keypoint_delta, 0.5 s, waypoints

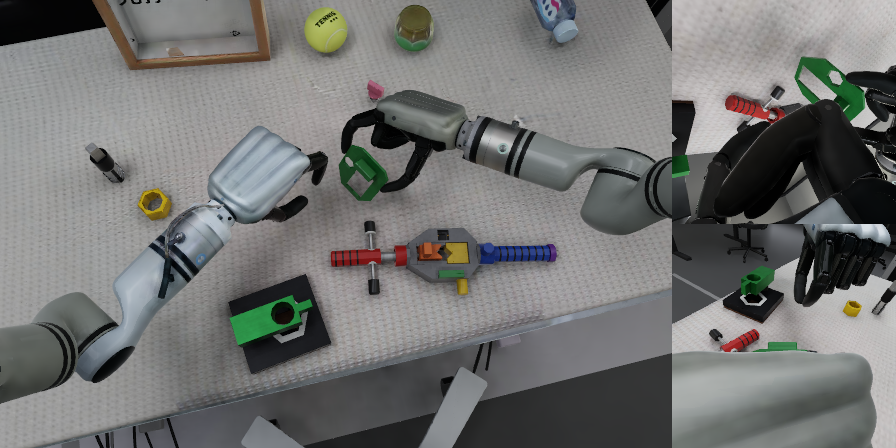R 45 682 312, -68 45 -57, -69 -15 71, 65, tips -21 85 123, -33 139 136, -29 87 77, -41 86 60, -60 81 54. L -30 661 271, 64 76 -4, 56 -44 70, 21, tips 16 95 109, 41 113 136, 36 84 80, 49 85 63, 64 81 53. Camera 770, 0 95 32, 100 0 0

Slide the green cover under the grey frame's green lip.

R468539488465421503528453439t500500500i500500500 L501499499496502498501498504t500500501l500500500
